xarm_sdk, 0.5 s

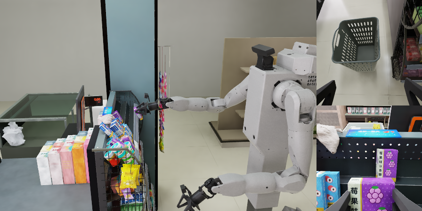R 784 -403 146, 98 -2 -21, -2 -100 1, 46. L 600 280 -161, 78 6 -62, -3 -99 -14, 89. Base. Camera 861 1424 846, -12 -93 -34, -99 12 0
right.set_servo_cartesian([784.3, -402.9, 146.2, 177.0, -77.8, 2.1])
right.set_gripper_position(439)
left.set_servo_cartesian([600.4, 279.9, -161.2, -167.0, -50.6, -12.1])
left.set_gripper_position(843)
base.move(0.0, 0.0, 0.0)

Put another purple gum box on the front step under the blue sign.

right.set_servo_cartesian([850.1, -446.9, 135.4, 177.0, -78.5, 1.1])
right.set_gripper_position(387)
left.set_servo_cartesian([600.4, 279.9, -161.1, -167.0, -50.5, -12.1])
base.move(-0.1, 0.0, -0.2)
